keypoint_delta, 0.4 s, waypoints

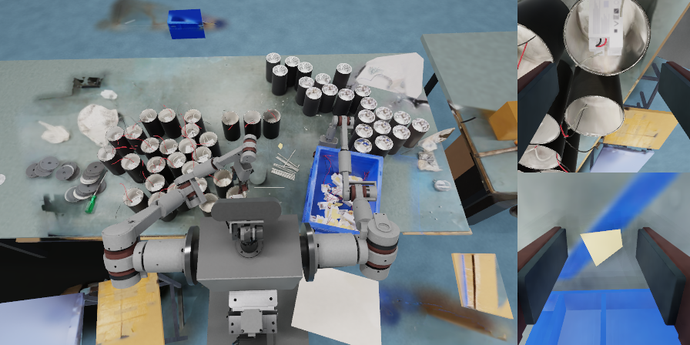R 331 1399 793, -3 99 -15, 98 0 -22, 45. L -105 1164 547, -21 97 -10, 40 -1 -91, 64. Camera 1414, -1 88 47, 100 1 0

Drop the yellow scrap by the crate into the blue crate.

R500502500504499499495499501 L500500500502500496498500504
